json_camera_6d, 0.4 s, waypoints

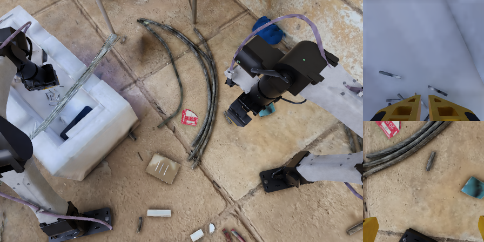R 188 -46 632, -8 23 97, 71 -67 22, 94. L -461 -133 796, -4 13 99, 95 -31 8, 6. Camera 796, -3 -34 -94
{"right": {"position": [0.188, -0.046, 0.632], "rotation": [-0.696, -0.711, 0.105, 0.713, -0.666, 0.217], "gripper": 0.094}, "left": {"position": [-0.461, -0.133, 0.796], "rotation": [-0.318, -0.942, 0.110, 0.947, -0.311, 0.075], "gripper": 0.006}}

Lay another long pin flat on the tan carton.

{"right": {"position": [0.188, -0.046, 0.632], "rotation": [-0.696, -0.711, 0.105, 0.713, -0.667, 0.217], "gripper": 0.094}, "left": {"position": [-0.471, -0.124, 0.816], "rotation": [-0.335, -0.931, 0.146, 0.941, -0.324, 0.094], "gripper": 0.005}}
